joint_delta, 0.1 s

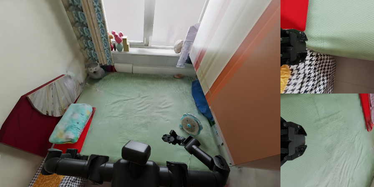R joints -15 -86 47 -116 -50 10 23, 379 -257 193, 35 61 -71, 87 -50 0, 0. L joints 1 98 -67 -98 4 14 -8, 141 645 48, 13 24 -96, -99 -4 -15, 0. Camera -72 -18 1429, 65 3 -76, 7 -100 1

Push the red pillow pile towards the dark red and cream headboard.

L502486499567494444498500
